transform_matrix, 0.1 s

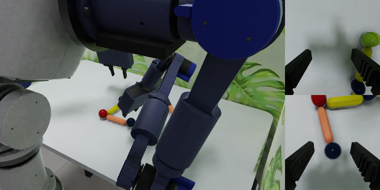R 343 -23 69, 12 48 -87, 97 -26 -1, 47. L 550 159 78, 25 1 -97, 8 -100 1, 53. Camera -346 -452 622, 75 41 -52, 48 -88 0
right matrix: 0.229 0.966 0.118 0.343 0.836 -0.258 0.484 -0.023 0.498 -0.012 -0.867 0.069; gripper: 0.047
left matrix: 0.966 0.076 0.248 0.550 0.075 -0.997 0.013 0.159 0.249 0.006 -0.969 0.078; gripper: 0.053

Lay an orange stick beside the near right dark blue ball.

left matrix: 0.965 0.074 0.253 0.556 0.072 -0.997 0.016 0.161 0.253 0.003 -0.967 0.080; gripper: 0.054
